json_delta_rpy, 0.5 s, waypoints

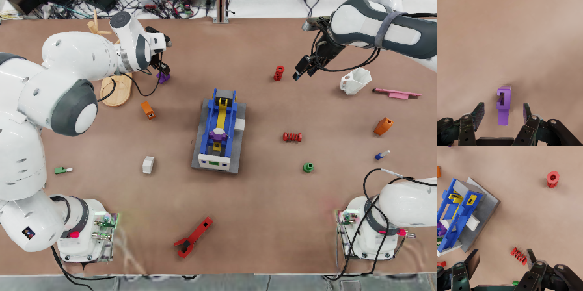R 450 -273 273, -12 33 -94, 47 -81 -35, 70. L 619 274 78, 19 -15 -97, -59 -81 1, 60. Camera -86 22 1039, 34 0 -94, -1 -100 0

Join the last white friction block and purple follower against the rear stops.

{"right": {"position": {"x": -0.1, "y": -0.1, "z": -0.1}, "rotation": {"roll": -0.1, "pitch": 0.0, "yaw": 0.1}}, "left": {"position": {"x": 10.8, "y": -5.6, "z": -20.3}, "rotation": {"roll": -0.2, "pitch": -0.2, "yaw": -0.1}}}
